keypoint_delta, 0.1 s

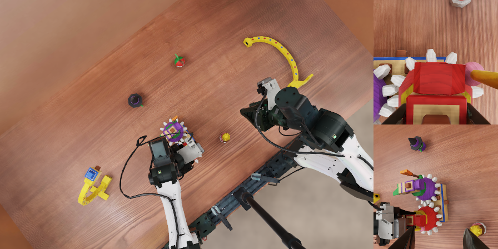R 179 906 128, -63 73 25, 75 50 44, 35. L 2 1139 3, 41 86 30, 58 1 -82, 31. Camera 1273, 0 100 9, 100 0 0

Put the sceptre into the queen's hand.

R499502501506505504500499499 L507495489469500544500500490
